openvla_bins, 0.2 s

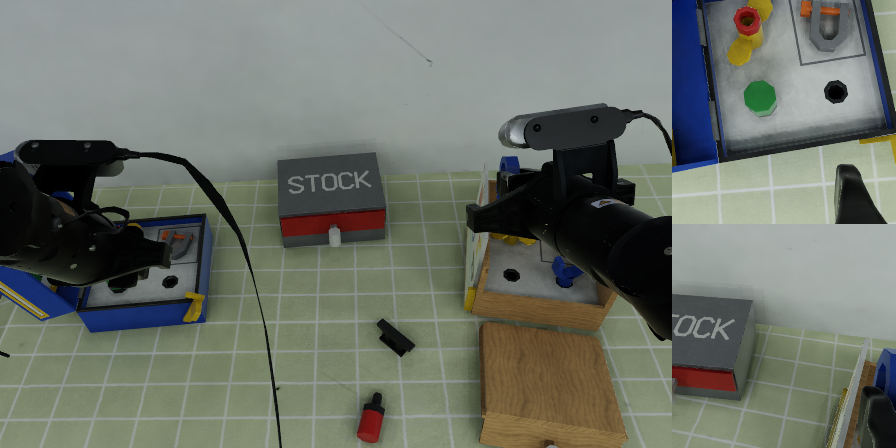R 175 -41 551, -15 -34 93, 98 -16 10, 13. L -209 40 554, 7 24 97, 100 4 -8, 32. Camera 581, -4 -67 -74

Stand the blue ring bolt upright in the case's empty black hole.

111 124 116 128 116 85 23 128 128 128 128 128 128 79
